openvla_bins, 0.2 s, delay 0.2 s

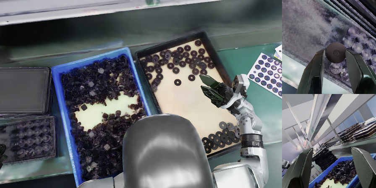R 184 -34 610, -82 -51 -28, 13 -63 77, 49. L -443 174 635, -26 -29 92, 77 -64 1, 27. Camera 756, 1 -34 -94

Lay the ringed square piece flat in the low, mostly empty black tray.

128 128 128 128 128 128 156 121 126 138 124 119 124 0
